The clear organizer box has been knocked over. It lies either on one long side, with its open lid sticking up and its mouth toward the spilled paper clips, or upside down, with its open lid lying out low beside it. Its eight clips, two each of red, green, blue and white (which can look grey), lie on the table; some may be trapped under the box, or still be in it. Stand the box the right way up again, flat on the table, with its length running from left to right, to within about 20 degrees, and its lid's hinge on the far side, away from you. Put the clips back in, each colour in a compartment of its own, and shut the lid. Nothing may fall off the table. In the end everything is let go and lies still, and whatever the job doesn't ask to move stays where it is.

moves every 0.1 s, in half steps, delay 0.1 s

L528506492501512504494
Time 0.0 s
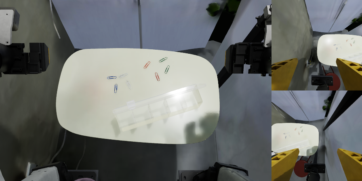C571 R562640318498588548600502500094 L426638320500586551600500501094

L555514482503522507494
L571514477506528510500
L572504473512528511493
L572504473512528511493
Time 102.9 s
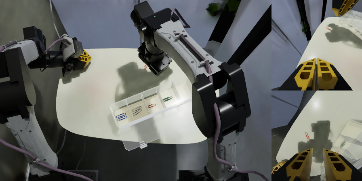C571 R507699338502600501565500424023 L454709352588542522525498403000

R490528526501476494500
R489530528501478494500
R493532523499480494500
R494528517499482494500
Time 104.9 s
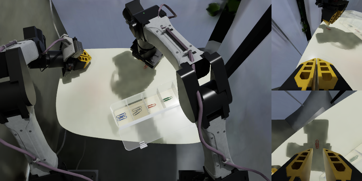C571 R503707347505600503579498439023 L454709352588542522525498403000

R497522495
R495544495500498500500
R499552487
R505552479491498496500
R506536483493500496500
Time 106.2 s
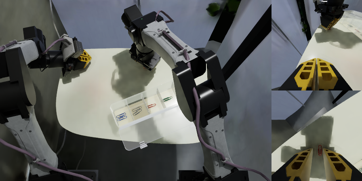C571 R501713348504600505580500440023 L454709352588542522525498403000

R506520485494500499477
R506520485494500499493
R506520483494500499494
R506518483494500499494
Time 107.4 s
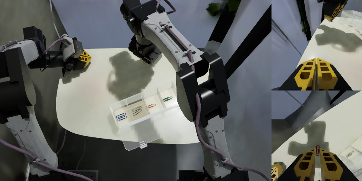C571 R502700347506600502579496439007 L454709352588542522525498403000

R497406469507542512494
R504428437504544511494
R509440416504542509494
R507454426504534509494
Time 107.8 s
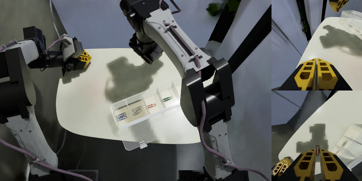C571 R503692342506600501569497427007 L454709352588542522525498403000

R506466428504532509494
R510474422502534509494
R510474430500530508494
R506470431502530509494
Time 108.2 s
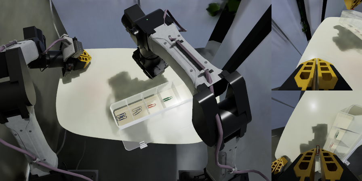C571 R505691328506600499557496418007 L454709352588542522525498403000

R505474433502530509494
R507476432500528508494
R504476456502522509494
R502476464504520509494
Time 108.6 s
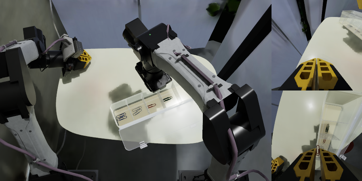C571 R507691319506600498549495413007 L454709352588542522525498403000

R502480464503518507494
R503478460503518507494
R502478466503516507494
R502478472503516507494
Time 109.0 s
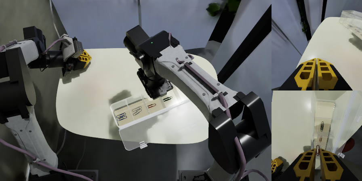C571 R507691315506600498544495411007 L454709352588542522525498403000

R502480474503514507494
R500480473503514507494
R500480473502512509494
R500480475502512509494
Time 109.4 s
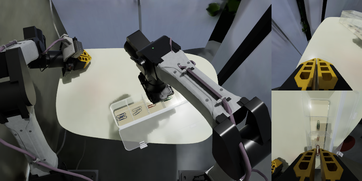C571 R508691312506600497541495409007 L454709352588542522525498403000

R500480482503510507494
R499480487503508507494
R498482489503506507494
R498482489503506507494
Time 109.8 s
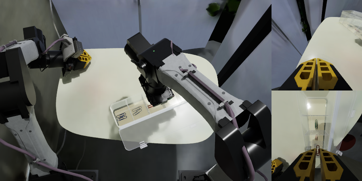C571 R508690310505600497539495408007 L454709352588542522525498403000

R498482489503506507494
R498480491503506507494
R499484494503504507494
R499490496
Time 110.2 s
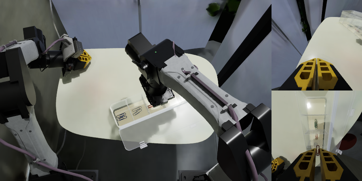C571 R508688309503600499537498407007 L454709352588542522525498403000

R501498496
hold
hold
hold
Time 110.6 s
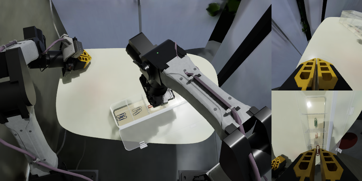C571 R507688309502600498537498407007 L454709352588542522525498403000

R499520506
R495540513500498498494
R497566512
R501586504
R507596497494498492494
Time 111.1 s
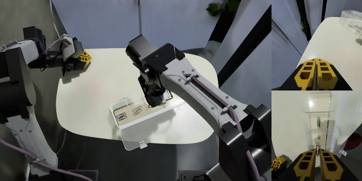C571 R506695311499600502536502407007 L454709352588542522525498403000

R507590497494496492494
R506562499495498495514
R509540498495498495507
R506522501497496495500
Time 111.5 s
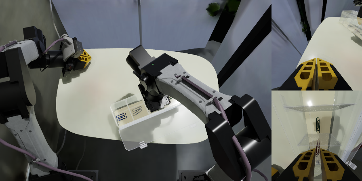C571 R506705310500600500536500407016 L454709352588542522525498403000

R501514502497496495500
R501488504497496495500
R501464506497496495500
R495434513
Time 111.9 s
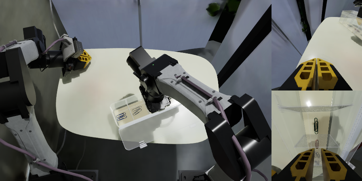C571 R507704309502600498536498407014 L454709352588542522525498403000

R489416520
R480432551507498504522
R471450571509498504522
R474474570505496503511
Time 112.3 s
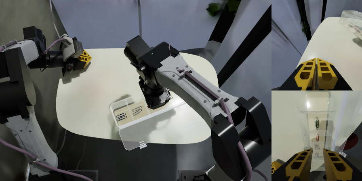C571 R504691314501600500536499407035 L454709352588542522525498403000

R490518545
R499540524497496497500
R499544514
R504546507497496495500
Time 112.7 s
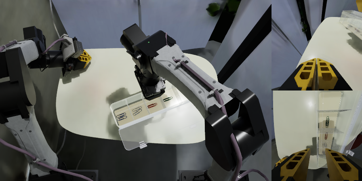C571 R502693319500600501536501407035 L454709352588542522525498403000

R508540502495496495500
R508536502495496495500
R505534503497496495500
R506536501497496495500
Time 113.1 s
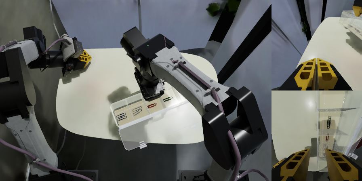C571 R502696318500600501536501407035 L454709352588542522525498403000

R508538502495496495500
R508538502495496495500
R506536501495496495500
R508530502495496495500
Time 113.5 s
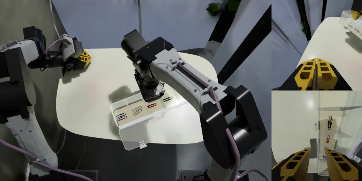C571 R502699318500600500536500407035 L454709352588542522525498403000

R508524502495496495500
R505520503497496495500
R505520503497496495500
R505520503497496495465
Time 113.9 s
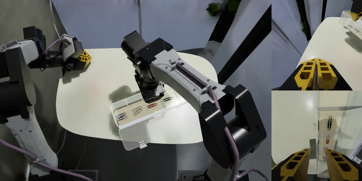C571 R503700318500600500536500407035 L454709352588542522525498403000

R505520503497496495465
R505516503497496495488
R505514503
R505514503
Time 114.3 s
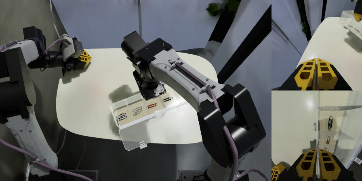C571 R503701318501600500537499407002 L454709352588542522525498403000

R505514503
R505514503
R505514503
R505514503
R505514503
R505514503
R505514503
R505514503
R505514503
R505514503
R505514503
R505514503
R505514503
R505514503
R505500503
R505488503
R503478505499486498499
R502466509500476498499
R496468516504452501499
R494474519505434503499
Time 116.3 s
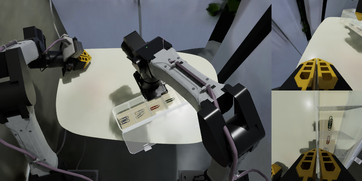C571 R504699317503600497546496411002 L454709352588542522525498403000

R496482516505416503499
R496482516503404503499
R497482514503396503499
R496482516503394503499
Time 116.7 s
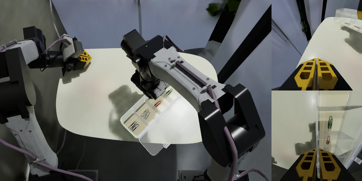C571 R504698317502600497575496433002 L454709352588542522525498403000

R496484516505392503499
R496484516505390503499
R496484516503390503499
R497484514503390503499
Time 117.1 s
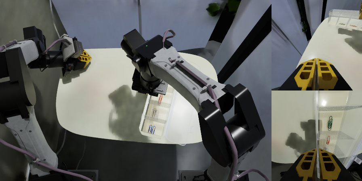C571 R504698317502600498598497480002 L454709352588542522525498403000

R496484516505390503499
R494484515505390503499
R494484515503390503499
R495484513503388503499
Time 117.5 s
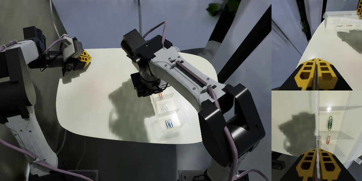C571 R504698317502600498592499539002 L454709352588542522525498403000

R494484515505388503499
R494484515505388503499
R494484515505396503499
R495484513504402501499
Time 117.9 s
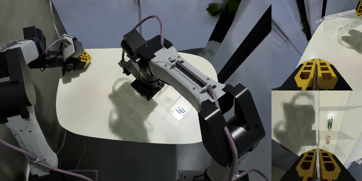C571 R504698318501600498565501576002 L454709352588542522525498403000

R487484520504416501499
R479484528505426503499
R473488535505434503499
R471490536505440503499
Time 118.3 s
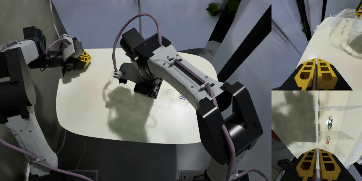C571 R503699319501600497530502595002 L454709352588542522525498403000

R472496531505448503499
R478500526505458503499
R481498520505470503499
R484500517506480501499
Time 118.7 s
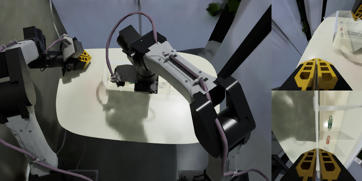C571 R502700322501600497508503600002 L454709352588542522525498403000

R486504515504486501499
R487508511503490503499
R486512509501494502499
R488518506
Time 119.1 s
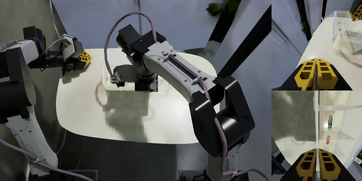C571 R501700324501600499502501600002 L454709352588542522525498403000

R489516502
R492516500
R492516498
R492516498
R492516498
R492516498
R492514498
R492514498
R492514498
R492514498
R492514498
R492514498
R492514498
R492514498 L529508498
R492514498 L558516499501500502500
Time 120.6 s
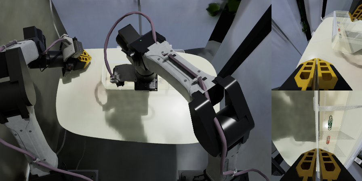C571 R501701324501600500502500600002 L454709352588542523525499403000

R492514498 L567516493
R492514498 L564504490488498499500
R492514498 L552496496490494500500
R492514498 L538496496490494500500
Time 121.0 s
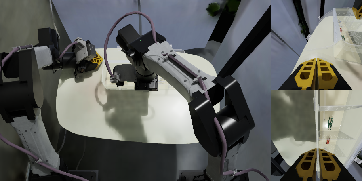C571 R501701324501600500502500600002 L464712352588542522523503403000

R492514498 L528496494489494502500
R492514498 L516488512492498500500
R492514498 L512480527496502499500
R492514498 L513462542500508500500
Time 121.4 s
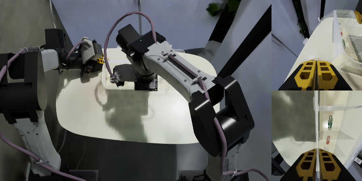C571 R501701324501600500502500600002 L469711352588542520524496403000

R492514498 L515452551503512503500
R492514498 L517446543507516506500
R492514492496494501499 L523432534511520505500
R492514492494494501499 L526418520515520506500
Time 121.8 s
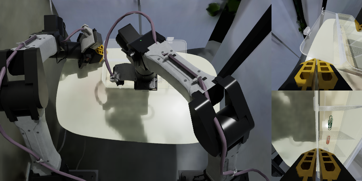C571 R501701325501600502503498600002 L468705357587547515522492403000

R492514492494494501499 L531416507515520507500
R492514490494494501499 L530420486512516511500
R492514490494494501499 L531414474513514513500
R492514490494494501499 L533422483517512508500
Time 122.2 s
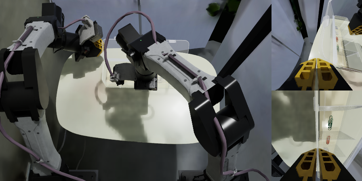C571 R501701325501600502504498600002 L467698356583554510517491402000

R492514490494492501499 L534438494516512500500
R492514490494492501499 L531462497511510496500
R492514490494492501499 L516476502507506496500
R492514490494492501499 L505478505507502497500
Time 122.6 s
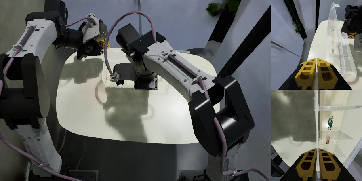C571 R501701325501600502504498600002 L471692354582556508513496401000

R492514490494492501499 L504478507507502497500
R492514490494492501499 L503480507507502497500
R492514490494492501499 L503484505506502499500
R492514490494492501499 L501490502
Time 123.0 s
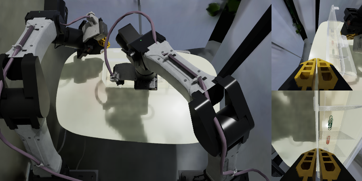C571 R501701325501600502504498600002 L472690355583555509512497401000

R492514490494492501499 L502492500
R492514490494492501499 L502496500
R492514490494492501499
R492514490494492501499
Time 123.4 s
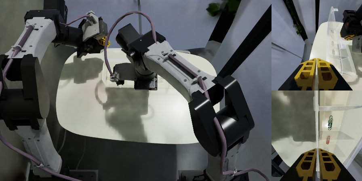C571 R501701325501600502504498600002 L472689355583555509512499401000

R492514490494492501499
R492514490494492501499
R497506497494492501535 L492490519496500516500
R503498507494492501535 L484480535495500532500
R502462509496496501521 L496486546499500541500
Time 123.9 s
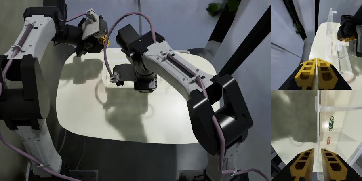C571 R501703325502600500501500600025 L472685355581557508512498401000

R496414518505500505500 L506520538494496546500
R493398521510504509500 L522550521483492545500
R499404514512506509500 L529556515479486546500
R503420497511506507500 L532554512479482545500
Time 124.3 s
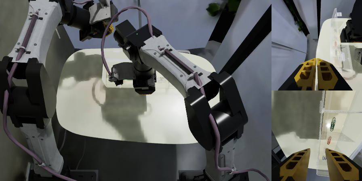C571 R500698325503600495497505600036 L476677360570571510509505401000

R503424488513506507500 L533554510480476543500
R502422464516520512500 L530562505479472538500
R504424439517534516500 L529568500479468536500
R502436445513534513500 L514566503481472528500
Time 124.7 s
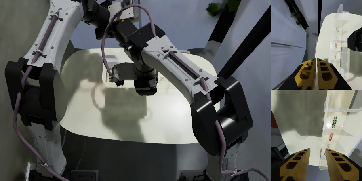C571 R502693319502600496500504600036 L486678359554583510515502401000

R517436455513542515500 L514562501484470527500
R537440457510550517500 L519560496485468527500
R559432456510556517500 L519556480486462525500
R567424468514558520500 L518552457486460524500
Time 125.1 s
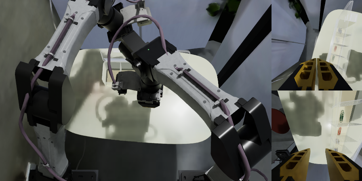C571 R505689311498600498514502599036 L492681358546588512524501403000

R553436483512548517500 L499542461487464520500
R558442480509546514500 L491520461493462515500
R566444474507546514500 L488514456495460511500
R558448479507540512500 L487520458495466511500
